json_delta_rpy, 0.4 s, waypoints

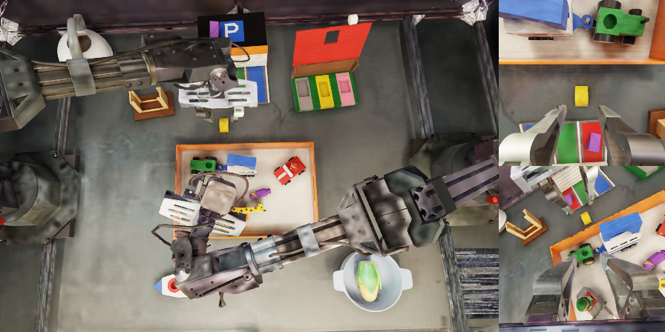R 11 66 99, 82 -8 -56, -29 -91 -30, 33. L 156 44 58, -1 2 -100, 2 100 2, 38. Camera -108 -17 725, 22 1 -98, -4 -100 -2

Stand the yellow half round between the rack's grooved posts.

{"right": {"position": {"x": 0.5, "y": -0.8, "z": -0.3}, "rotation": {"roll": -0.1, "pitch": 0.7, "yaw": 0.5}, "grip": 0.53}, "left": {"position": {"x": 0.0, "y": 3.5, "z": -11.0}, "rotation": {"roll": -0.6, "pitch": -0.6, "yaw": 0.1}, "grip": 0.60}}
